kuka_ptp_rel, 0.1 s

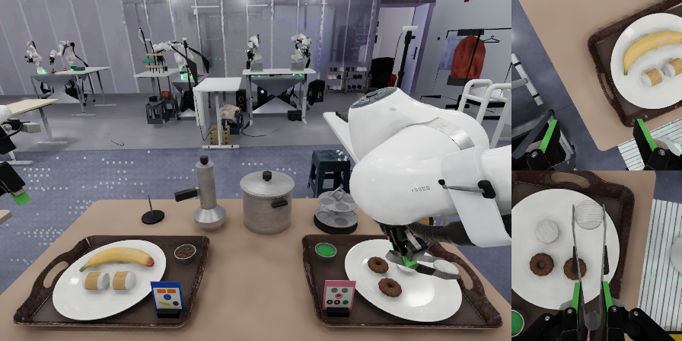R joints 8 -32 20 -147 -10 110 109, 339 -307 153, 6 -40 -91, -99 -17 1, 28. L joints -1 -30 20 -135 1 114 42, 418 542 239, 18 -9 -98, -42 -91 0, 89. Camera -102 -24 555, 90 3 -43, 3 -100 -2

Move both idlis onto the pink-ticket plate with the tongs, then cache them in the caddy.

R: PTP_REL {A1 -0.56, A2 2.79, A3 0.84, A4 -0.34, A5 -0.89, A6 2.69, A7 1.59}
R: GRIP(25.4)
L: GRIP(88.0)
